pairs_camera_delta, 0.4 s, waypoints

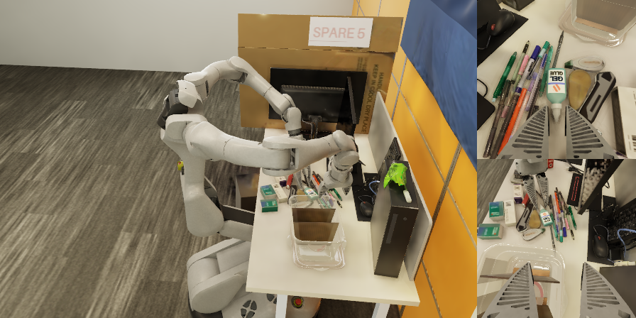R 376 138 1676, 6 50 86, 99 -10 -1, 94. L 311 121 1986, 20 97 14, -91 24 -34, 30. Base. Camera 1245, 0 -83 -56

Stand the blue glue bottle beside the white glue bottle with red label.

R: position x=+0 y=+0 z=+0 rotation rx=+0.0 ry=-0.1 rz=+0.0 grip=+1 | L: position x=+1 y=+9 z=+1 grip=-1 | base forward=+0 left=+0 turn_left=+0.0
